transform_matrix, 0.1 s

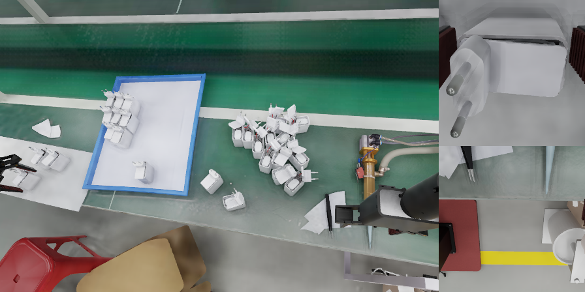R 446 -430 117, 0 3 -100, 0 -100 -3, 86. L 455 573 27, 12 -4 -99, -93 36 -12, 68. Camera 330 -252 765, 37 24 -90, 17 -97 -18
right matrix: 1.000 0.000 0.002 0.446 0.000 -1.000 0.025 -0.430 0.002 -0.025 -1.000 0.117; gripper: 0.086
left matrix: -0.357 -0.927 0.117 0.455 -0.934 0.355 -0.035 0.573 -0.009 -0.122 -0.993 0.027; gripper: 0.068

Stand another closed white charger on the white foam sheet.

left matrix: -0.359 -0.927 0.113 0.454 -0.933 0.357 -0.035 0.573 -0.008 -0.118 -0.993 0.040; gripper: 0.070
